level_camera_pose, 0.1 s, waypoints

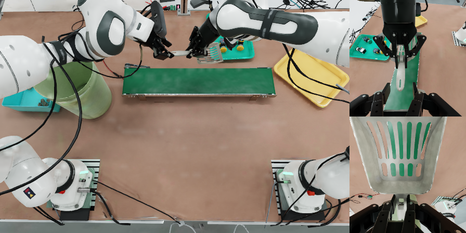R 44 730 519, -54 84 -10, 17 -1 -99, 24. L -33 686 502, 60 80 9, 16 -1 -99, 50. Camera 1034, -2 95 32, 100 2 0
R511683380446584490517499401024 L492671375560580509516499401050

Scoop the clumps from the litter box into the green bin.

R511682380447584491516500401000 L497678378560580510516500401050
